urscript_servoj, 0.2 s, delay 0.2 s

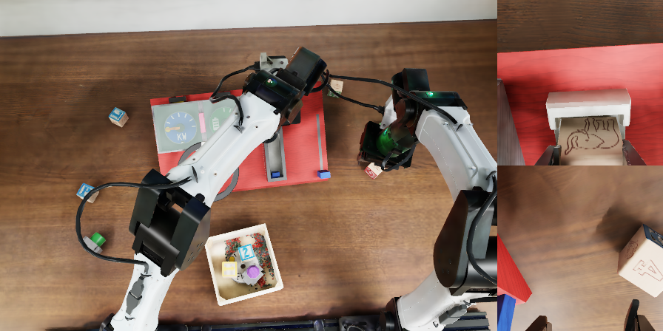R joints -4 105 77 -60 -11 18, 346 -242 83, 6 18 -98, -32 -93 -19, 36. L joints -39 129 120 -59 -19 -35, 449 -33 132, 46 5 -88, 6 -100 -3, 29. Camera 34 36 895, 36 -2 -93, -4 -100 1
servoj([-0.0633, 1.8272, 1.3377, -1.0424, -0.1864, 0.3156]) # right
rq_move(162) # right
servoj([-0.6754, 2.2566, 2.0933, -1.0318, -0.3377, -0.6169]) # left
rq_move(180) # left

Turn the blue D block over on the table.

servoj([-0.1580, 2.0622, 1.6818, -1.3260, -0.2324, 0.5094]) # right
rq_move(113) # right
servoj([-0.6734, 2.2560, 2.1041, -1.0425, -0.3370, -0.6150]) # left
rq_move(255) # left
